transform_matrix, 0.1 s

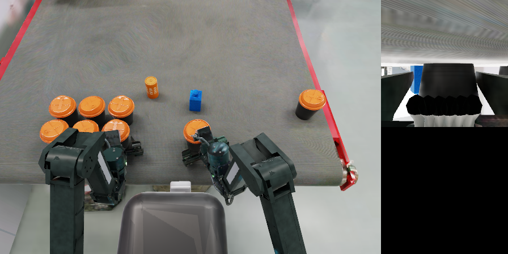R 465 -29 18, 83 40 -39, -43 90 0, 85. L 455 249 23, 91 18 -36, -19 98 1, 85. Camera -17 -1 842, 55 0 -84, 2 -100 2
right matrix: -0.346 -0.430 0.834 0.465 -0.169 0.903 0.396 -0.029 -0.923 -0.004 -0.385 0.018; gripper: 0.085
left matrix: -0.354 -0.194 0.915 0.455 -0.065 0.981 0.183 0.249 -0.933 0.005 -0.360 0.023; gripper: 0.085

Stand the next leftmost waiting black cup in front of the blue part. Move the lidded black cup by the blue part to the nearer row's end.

right matrix: -0.312 -0.446 0.839 0.467 -0.156 0.895 0.418 -0.024 -0.937 0.000 -0.349 0.026; gripper: 0.087
left matrix: -0.344 -0.194 0.918 0.457 -0.064 0.981 0.183 0.249 -0.937 0.004 -0.350 0.026; gripper: 0.087
